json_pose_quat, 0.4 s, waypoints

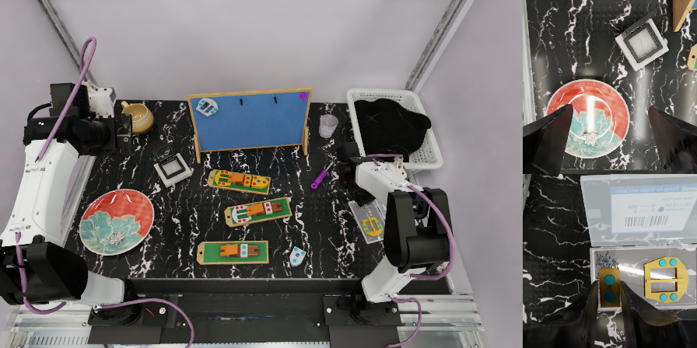R 316 -372 65, 18 -69 -70, -97 -25 0, 20. L 356 340 251, 63 1 -78, 1 -100 0, 77. Camera -124 -21 889, 54 -2 -84, 0 -100 2
{"right": {"position": [0.316, -0.372, 0.065], "rotation": [0.236, 0.728, -0.567, 0.307], "gripper": 0.020}, "left": {"position": [0.356, 0.340, 0.251], "rotation": [0.001, -0.944, -0.007, -0.331], "gripper": 0.077}}

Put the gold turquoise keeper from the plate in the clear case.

{"right": {"position": [0.315, -0.371, 0.034], "rotation": [0.231, 0.734, -0.561, 0.303], "gripper": 0.007}, "left": {"gripper": 0.078}}
